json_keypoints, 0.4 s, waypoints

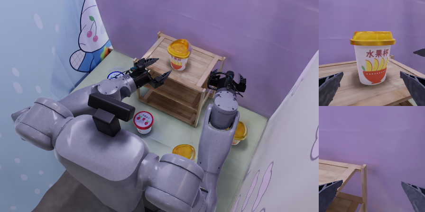R 555 -195 332, 96 15 -24, 15 -99 -1, 82. L 469 54 334, 90 -44 -4, -44 -90 0, 83. Camera -184 -242 1107, 51 24 -83, 43 -90 0
{"right": {"points": [439.9, -213.4, 361.5, 547.0, -144.9, 332.6, 562.7, -245.6, 331.9]}, "left": {"points": [361.9, 106.9, 338.8, 446.6, 7.7, 334.1, 492.1, 99.6, 334.0]}}

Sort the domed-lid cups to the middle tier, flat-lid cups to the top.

{"right": {"points": [364.5, -210.8, 310.0, 489.8, -185.5, 284.8, 468.5, -285.2, 284.7]}, "left": {"points": [437.2, 67.9, 329.1, 521.4, -31.7, 324.7, 567.4, 60.0, 324.6]}}
